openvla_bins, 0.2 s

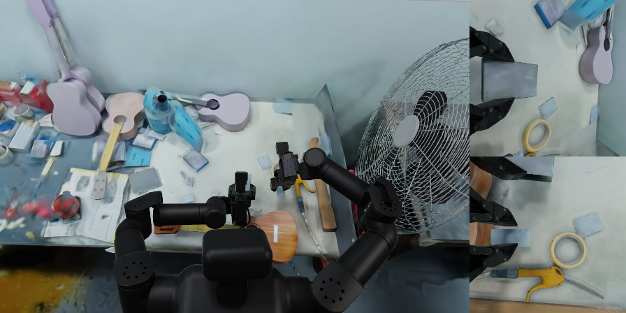R 195 133 1237, -2 41 91, 100 -6 5, 33. L 34 130 1256, 7 -26 96, 100 1 -6, 65. Camera 1249, 1 -49 -87

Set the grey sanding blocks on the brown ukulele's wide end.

140 139 118 128 114 102 52 140 141 114 128 138 146 125
